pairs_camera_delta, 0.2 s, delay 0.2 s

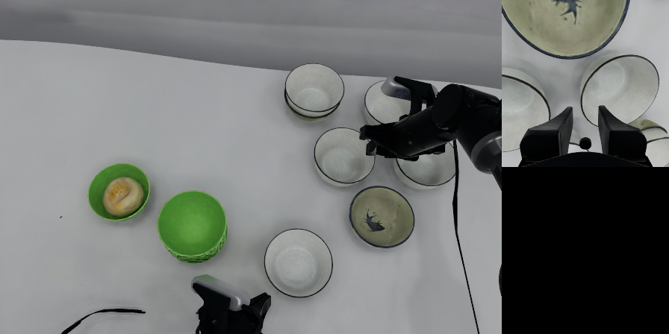R 235 -31 737, -21 20 96, -97 -17 -18, 27. L 21 222 667, 56 -31 77, -83 -19 53, 0. Camera 751, 0 -41 -91

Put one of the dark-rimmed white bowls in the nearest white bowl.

R: position x=-2 y=+12 z=+21 rotation rx=-0.8 ry=+0.3 rz=-0.2 grip=+1 | L: position x=+0 y=+0 z=+0
